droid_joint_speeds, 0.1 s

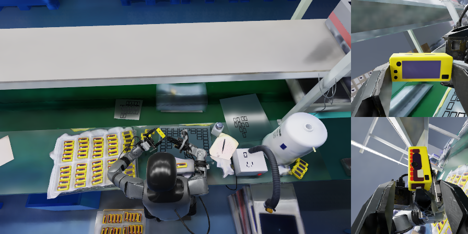R joints -25 -5 -13 1 77 67 32, 287 2 178, 36 87 34, 44 16 -88, 48. L joints -43 53 -63 18 -31 -63 2, 305 38 187, 43 -80 42, -67 -59 -45, 60. Camera -144 -36 1176, 49 -2 -87, -4 -100 0

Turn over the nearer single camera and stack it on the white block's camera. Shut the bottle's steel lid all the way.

[-0.12, 0.12, 0.04, 0.05, -0.02, -0.06, -0.12, 0.52, 0.00, 0.00, 0.00, 0.00, 0.00, 0.00, 0.00, 0.76]
